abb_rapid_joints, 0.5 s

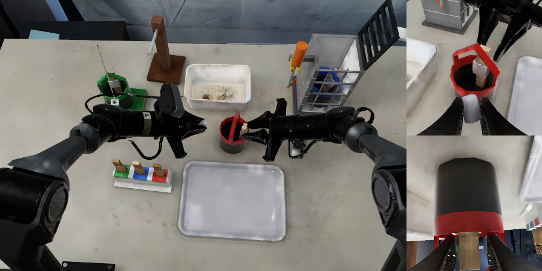R joints 9 117 -65 76 52 58, 386 -72 90, 19 79 -58, -97 24 1, 26. L joints -13 109 -61 96 -50 -58, 376 53 132, 27 -82 -51, -95 -31 -1, 15. Camera -3 4 850, 44 5 -90, 5 -100 -3
T_ROB_R: MoveAbsJ [8.8,117.3,-64.6,76.1,52.1,57.6], vmax, fine, tool0;
T_ROB_R: g_MoveTo 26.4;
T_ROB_L: MoveAbsJ [-12.9,109.1,-60.6,96.1,-49.6,-58.2], vmax, fine, tool0;
T_ROB_L: g_MoveTo 15.4;

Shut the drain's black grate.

T_ROB_R: MoveAbsJ [1.5,105.5,-61.9,63.1,53.7,67.0], vmax, fine, tool0;
T_ROB_R: g_MoveTo 26.5;
T_ROB_L: MoveAbsJ [-12.9,109.1,-60.6,96.1,-49.7,-58.2], vmax, fine, tool0;
T_ROB_L: g_MoveTo 10.6;
